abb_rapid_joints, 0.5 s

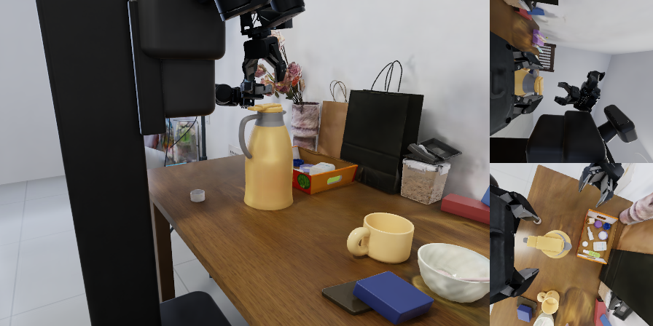R joints 65 -140 -68 -157 -172 -10 -73, 201 -60 367, 19 5 -98, 28 -96 1, 97. L joints 1 41 -18 -104 50 2 -84, 295 108 342, -27 -94 21, -95 30 11, 58. Camera -338 -868 429, 48 82 -29, 86 -51 0
T_ROB_R: MoveAbsJ [64.9,-140.5,-67.8,-156.7,-172.5,-9.8,-72.9], vmax, fine, tool0;
T_ROB_R: g_MoveTo 96.5;
T_ROB_L: MoveAbsJ [1.4,41.2,-18.0,-104.1,50.1,2.3,-84.2], vmax, fine, tool0;
T_ROB_L: g_MoveTo 57.8;

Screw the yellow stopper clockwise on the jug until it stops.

T_ROB_R: MoveAbsJ [64.3,-139.0,-70.9,-157.1,-174.0,-9.0,-73.9], vmax, fine, tool0;
T_ROB_R: g_MoveTo 96.0;
T_ROB_L: g_MoveTo 58.2;
